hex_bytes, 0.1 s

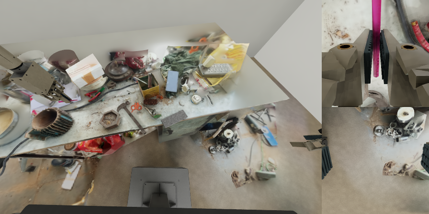R 627 479 83, -6 99 16, 94 0 34, 76. L -448 422 262, 0 100 0, -12 0 99, 6. Base. Head 0 62. Camera 572, 1 88 47, 100 -1 0

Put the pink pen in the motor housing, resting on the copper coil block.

80080080080080080000091D78E8398057F17A7FE58008007FD800800
